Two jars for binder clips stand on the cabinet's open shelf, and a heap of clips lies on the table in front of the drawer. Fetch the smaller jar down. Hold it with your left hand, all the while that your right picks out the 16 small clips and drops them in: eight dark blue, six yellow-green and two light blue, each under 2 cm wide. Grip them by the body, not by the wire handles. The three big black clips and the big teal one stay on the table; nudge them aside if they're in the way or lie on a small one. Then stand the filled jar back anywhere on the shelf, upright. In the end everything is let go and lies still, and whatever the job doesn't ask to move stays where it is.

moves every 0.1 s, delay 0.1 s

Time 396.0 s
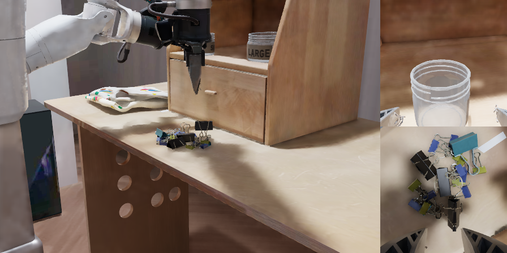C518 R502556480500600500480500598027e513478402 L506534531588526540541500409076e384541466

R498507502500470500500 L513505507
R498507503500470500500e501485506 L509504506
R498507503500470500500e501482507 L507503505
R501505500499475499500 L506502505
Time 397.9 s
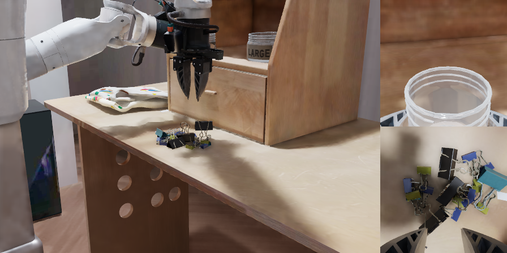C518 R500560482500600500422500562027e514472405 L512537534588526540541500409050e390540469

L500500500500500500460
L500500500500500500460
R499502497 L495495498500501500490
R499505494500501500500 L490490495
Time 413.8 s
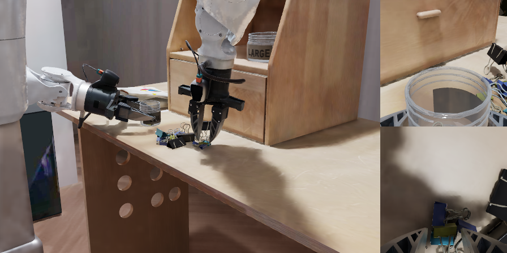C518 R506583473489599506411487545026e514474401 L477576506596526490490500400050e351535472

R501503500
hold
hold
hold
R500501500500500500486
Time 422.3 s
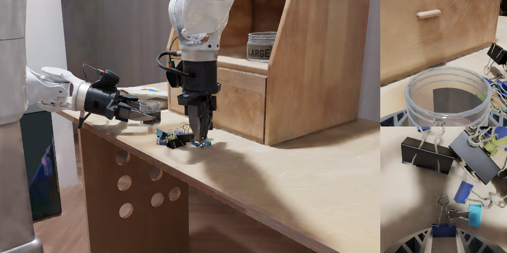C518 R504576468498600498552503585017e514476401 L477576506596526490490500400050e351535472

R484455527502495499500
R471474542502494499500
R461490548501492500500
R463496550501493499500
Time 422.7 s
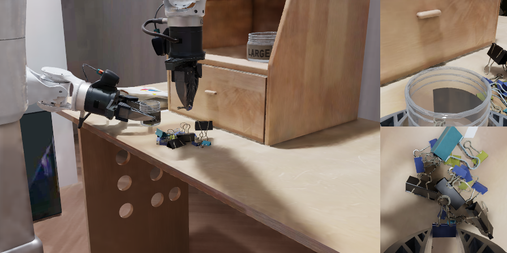C518 R494563482500600500544500590017e512471410 L477576506596526490490500400050e351535472

R462500549500493500500
R461501548500493500500
R468503540501495500500e479510540
R475505531501496500500
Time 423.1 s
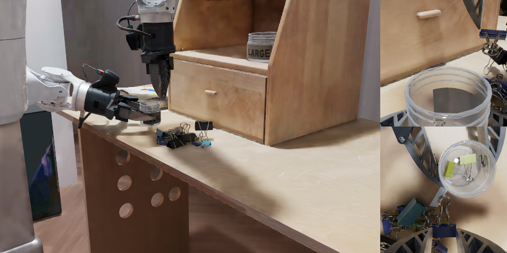C518 R479563501500600500535500594017e505473429 L477576506596526490490500400050e351535472

R488508517
R495509507
R500506502
R499502500
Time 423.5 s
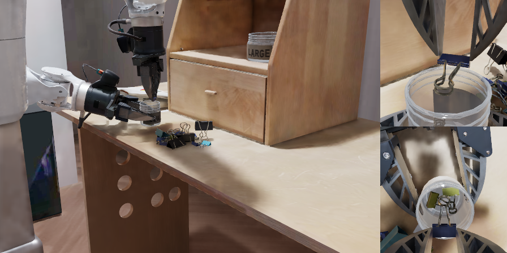C518 R476566505500600500533500594017e502475435 L477576506596526490490500400050e351535472

hold
hold
R501497499500499500514
R501493498500498500510
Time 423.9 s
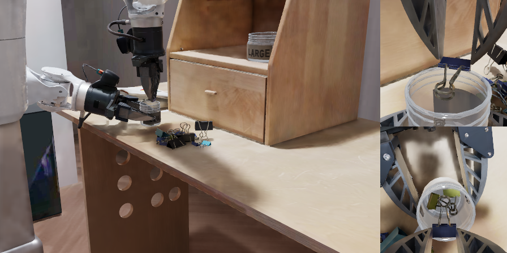C518 R476566505500600500533500594022e502475434 L477576506596526490490500400050e351535472

R510495490500485500505
R519498483500472500500
R526501476500469500500
R526502475500469500500
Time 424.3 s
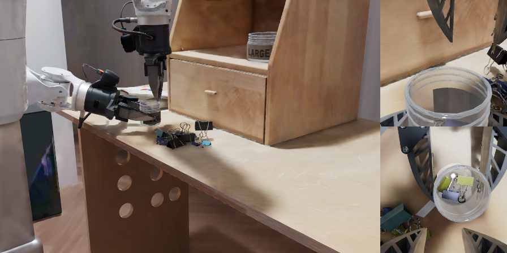C518 R482564499499600501499499600028e506471428 L477576506596526490490500400050e351535472

R528504473500469500500
R529505472500469500500
R531505470500469500500
R530506470500469500500
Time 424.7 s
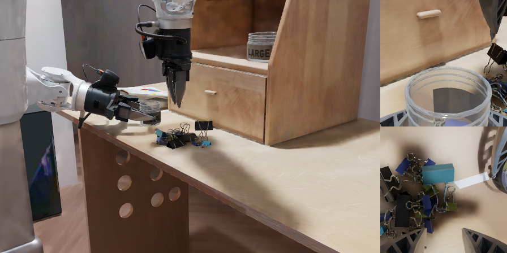C518 R494566488499600501453499588028e511468416 L477576506596526490490500400050e351535472

R530506470500470500500
R529507470500470500500
R523515477500477500500
R516524482500483501500e502516485
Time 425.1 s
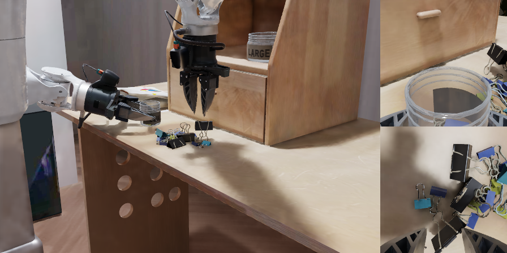C518 R506570478499600502420499560028e513467406 L477576506596526490490500400050e351535472

R506523490500492501500e501516494
R500518496
R499509500
R500504499
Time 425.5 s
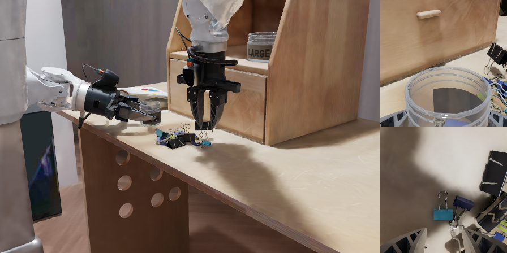C518 R508577475499600501416498555028e514471403 L477576506596526490490500400050e351535472

hold
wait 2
R499503500
R500506500499501499500
R500508500498502499500
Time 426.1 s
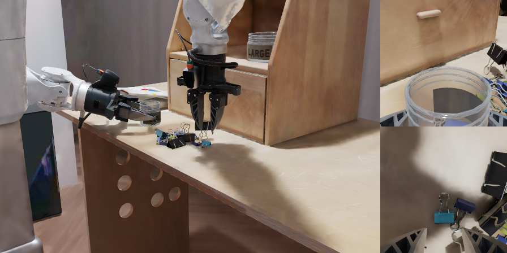C518 R508578475499600501417499555028e514472404 L477576506596526490490500400050e351535472

R499508499
R500508499
R500508499
R500508500
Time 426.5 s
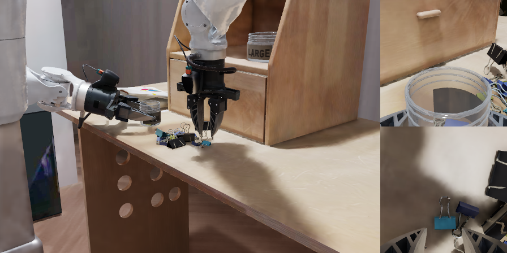C518 R508581475500600500417500556028e513474405 L477576506596526490490500400050e351535472

R500508500
R500508500
R500505500
hold
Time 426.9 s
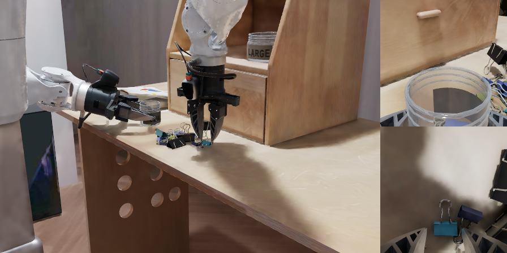C518 R508584475499600500417500556028e513475406 L477576506596526490490500400050e351535472

hold
hold
R499500500500500500485
R500500500500500500485
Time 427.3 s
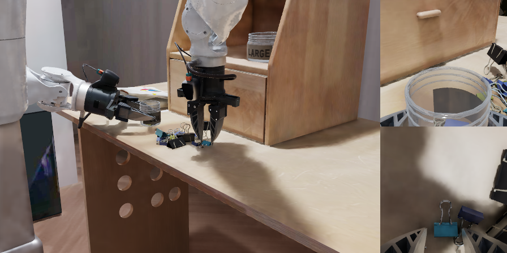C518 R508584475499600500417500556021e513475406 L477576506596526490490500400050e351535472

R500500500500500500492
hold
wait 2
R501489501500500500506
R503479503500499500500
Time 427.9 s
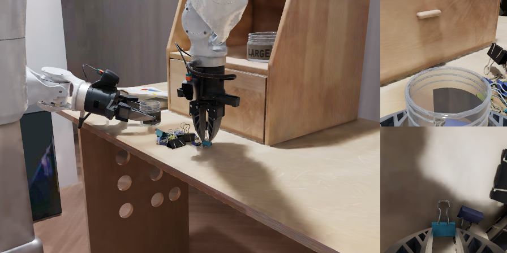C518 R507583475499600499417500556017e513473406 L477576506596526490490500400050e351535472

R501458507501497499500
R497443508501495499500
R481454524502491499500
R467472538501489499500
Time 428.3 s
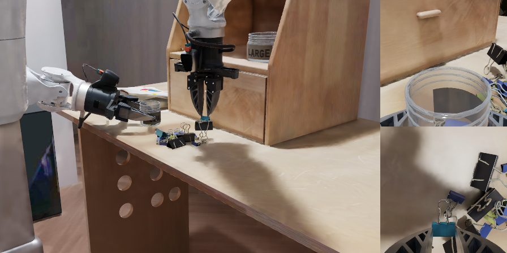C518 R505565479500600500414500550017e513466408 L477576506596526490490500400050e351535472

R455488543500488500500
R458495544501489500500
R456499543500490500500
R455500544500490500500
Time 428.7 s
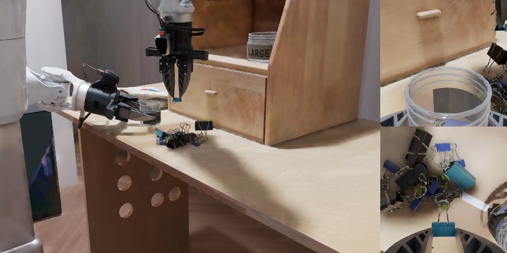C518 R486563497500600500406500535017e507465424 L477576506596526490490500400050e351535472

R464502537501491500500
R472504528500494501500
R486506515
R494507506
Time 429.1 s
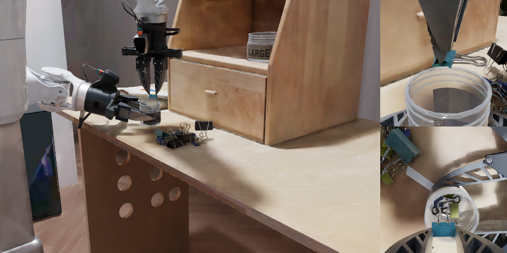C518 R474564509499600500403500526017e500467437 L477576506596526490490500400050e351535472

R501505501
R499502500
hold
hold
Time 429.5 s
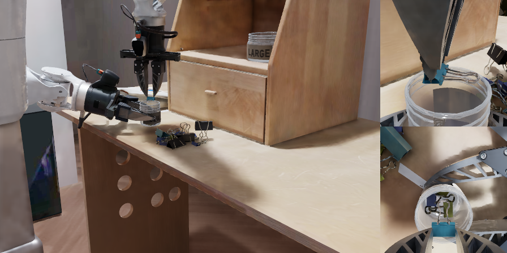C518 R474566509499600500403499526017e499468438 L477576506596526490490500400050e351535472

R503497497500502500514
R505495493500504500510
R518496479500515499505
R528500466500525499500
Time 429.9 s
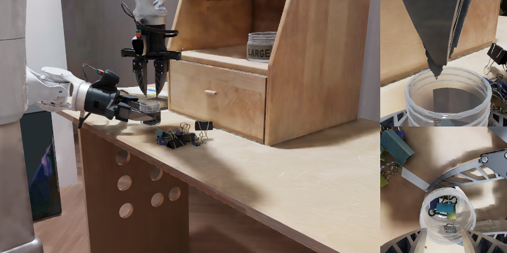C518 R477564505499600500407499537027e502467433 L477576506596526490490500400050e351535472

R534504458500525499500
R533506457500523500500
R532507456500523501500
R532507457499523500500
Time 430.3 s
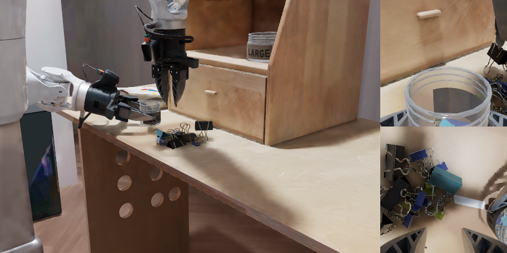C518 R491567488500600501426499568027e510466418 L477576506596526490490500400050e351535472

R527507463499520500500
R523506470500516500500e507508466
R513507481500510501500e504510478
R504509491500505501500
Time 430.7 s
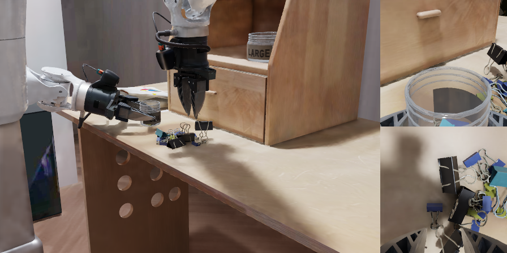C518 R501570476500600500444500583027e514468405 L477576506596526490490500400050e351535472

R501505498
R501502499
hold
hold
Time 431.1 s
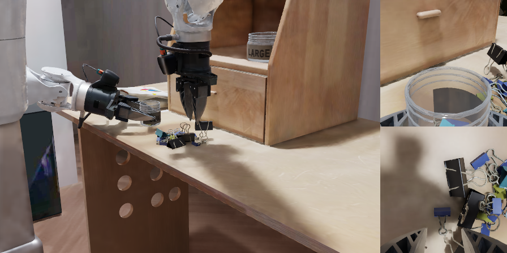C518 R501571475500600500445500584027e514469404 L477576506596526490490500400050e351535472

R501503500
R501506500
R500507499500499500500
R500507500
R500507500
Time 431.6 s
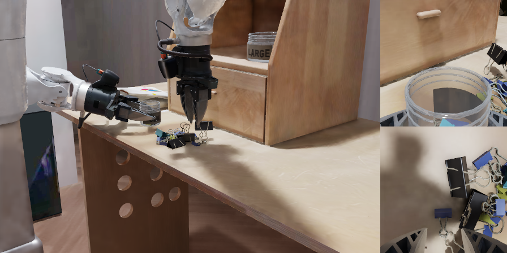C518 R501574475500600500445500584027e514470404 L477576506596526490490500400050e351535472

R500507500
R499507499
R499508499
R500508500
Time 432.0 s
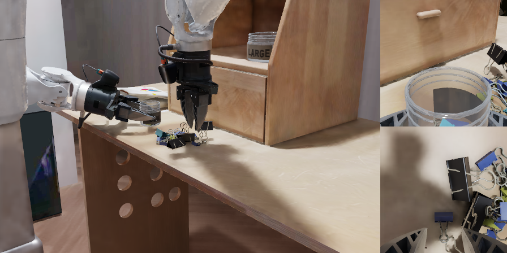C518 R501577475500600500445500583027e514472405 L477576506596526490490500400050e351535472

R500507500
R500507500
R500507500
R500507500
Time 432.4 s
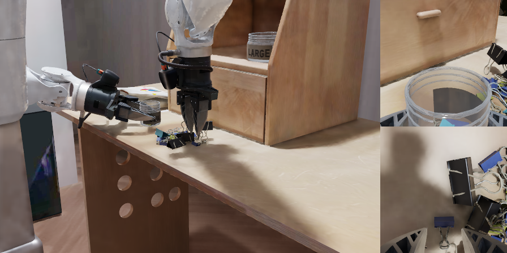C518 R501579475500600500445500583027e513473406 L477576506596526490490500400050e351535472

R500508500
R500508500
R499507500
R499507500
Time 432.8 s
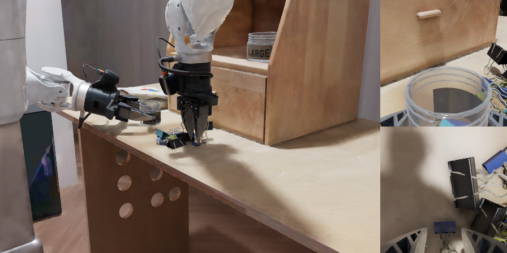C518 R501582475500600500445500583027e513475406 L477576506596526490490500400050e351535472

R500507500
R500505500
R500502500
hold
